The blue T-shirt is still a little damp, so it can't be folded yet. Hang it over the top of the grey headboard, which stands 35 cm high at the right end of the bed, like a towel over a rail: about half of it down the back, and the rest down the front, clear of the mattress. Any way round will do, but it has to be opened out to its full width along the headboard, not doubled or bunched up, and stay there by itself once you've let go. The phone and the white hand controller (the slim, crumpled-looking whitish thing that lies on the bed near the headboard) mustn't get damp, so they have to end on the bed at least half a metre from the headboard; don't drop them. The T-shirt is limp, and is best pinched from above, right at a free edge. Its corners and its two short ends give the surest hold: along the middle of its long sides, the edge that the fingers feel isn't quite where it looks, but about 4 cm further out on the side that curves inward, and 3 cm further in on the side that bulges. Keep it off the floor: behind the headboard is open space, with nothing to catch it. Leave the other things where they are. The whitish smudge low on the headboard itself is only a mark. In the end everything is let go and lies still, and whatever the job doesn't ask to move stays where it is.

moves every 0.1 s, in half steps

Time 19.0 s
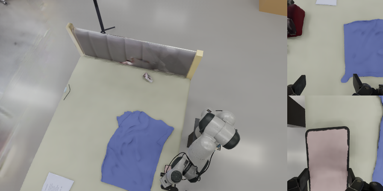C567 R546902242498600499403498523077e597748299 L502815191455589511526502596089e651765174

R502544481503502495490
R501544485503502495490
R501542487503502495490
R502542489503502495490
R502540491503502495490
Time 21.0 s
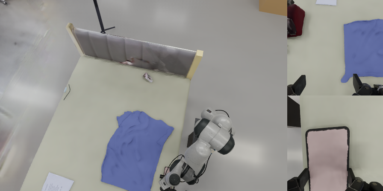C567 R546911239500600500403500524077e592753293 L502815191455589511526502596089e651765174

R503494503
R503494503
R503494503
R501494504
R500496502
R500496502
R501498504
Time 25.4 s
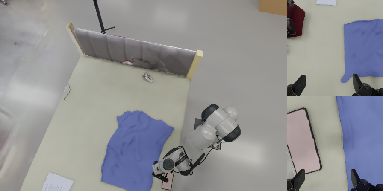C567 R535894259498600499411499545089e600744309 L502815191455589511526502596089e651765174

R474464576497524505500
R468462583497526505500
R473466570497522505500
R473464572497524505500
R472464574497524503500
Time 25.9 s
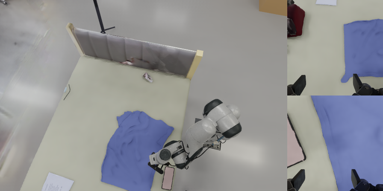C567 R528890273496600498418498557089e603742314 L502815191455589511526502596089e651765174

R469462581495528503500
R476466567497522503500
R475466571497522503500
R476466573497524503500
R472464582497526503500
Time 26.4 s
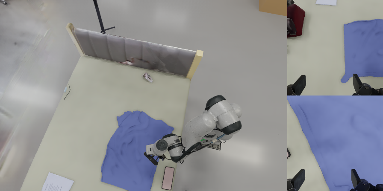C567 R521886286494600496428498569089e604740319 L502815191455589511526502596089e651765174

R479468569497522503500
R480470572497522503500
R480470574497524503500
R479470585497526503500
R484472572497522503500
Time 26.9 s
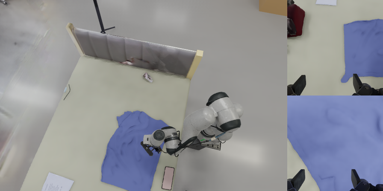C567 R515883300492600496439498579089e606740323 L502815191455589511526502596089e651765174

R484472573497524503500
R485472575497526503500
R482472584497528503500
R487476569497524503500
R486476573497524503500
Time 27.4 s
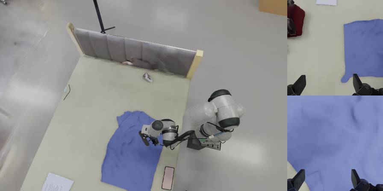C567 R511880314490599496451499587089e607739326 L502815191455589511526502596089e651765174

R485476575497526503500
R483476586497530503500
R484478572497524503500
R484478573497526505500
R483478576499528506500
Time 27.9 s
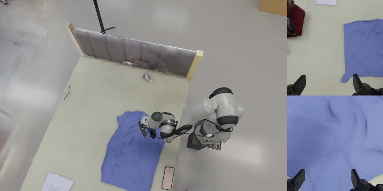C567 R509879328488599496464499593089e607739329 L502815191455589511526502596089e651765174

R481478588500530508500
R482480572502526508500
R483482578502528508500
R484484580502528510500
R482484592503532512500
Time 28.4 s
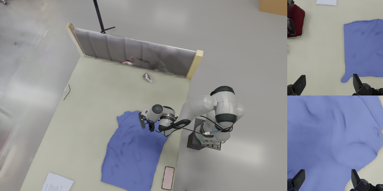C567 R508878342485599498478499597089e608739331 L502815191455589511526502596089e651765174

R485486577504526509500
R488490581504528509500
R489494585504528509500
R488496597504532509500
R490498580504526507500
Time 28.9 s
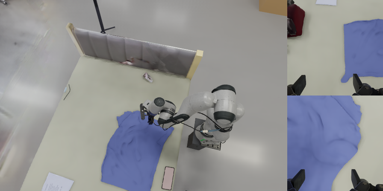C567 R507876357480598501493497600089e608739333 L502815191455589511526502596089e651765174

R491502584504526507500
R489502587504528507500
R490504597504532509500
R488502583504528507500
R491504584504528507500
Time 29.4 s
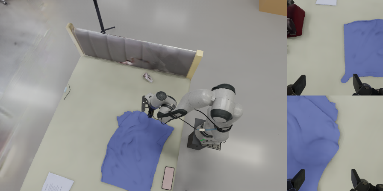C567 R508877371478597505506496600089e606740335 L502815191455589511526502596089e651765174

R492504588504528507500
R492506598504530509500
R491504584506526507500
R492506588506524507500
R493506592506524507500
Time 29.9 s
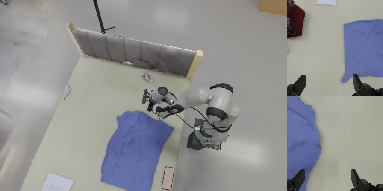C567 R510879386476596510523496597089e602741337 L502815191455589511526502596089e651765174

R493506604506528509500
R494504590506522507500
R495504594506522507500
R495504595506522507500
R496504606506524507500
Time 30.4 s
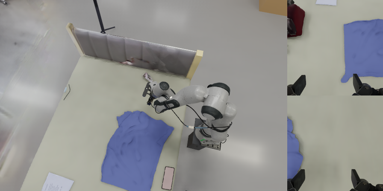C567 R511880401474595514538497592089e597743339 L502815191455589511526502596089e651765174

R494504588505518505500
R492506588507520504500
R491506592506522507500
R490508601506526509500
R491506586506520507500
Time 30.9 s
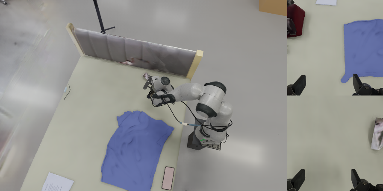C567 R513881416473594519551497586089e592746343 L502815191455589511526502596089e651765174

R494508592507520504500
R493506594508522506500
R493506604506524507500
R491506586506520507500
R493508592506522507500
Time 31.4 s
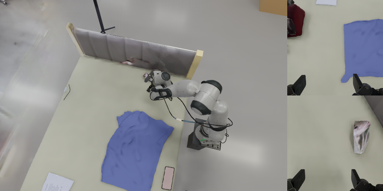C567 R514882431473593524562498578089e588749348 L502815191455589511526502596089e651765174

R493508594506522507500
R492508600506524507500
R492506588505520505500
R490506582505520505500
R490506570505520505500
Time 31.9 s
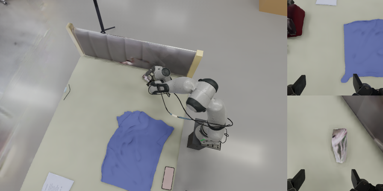C567 R516883445474592528571498571089e584753352 L502815191455589511526502596089e651765174

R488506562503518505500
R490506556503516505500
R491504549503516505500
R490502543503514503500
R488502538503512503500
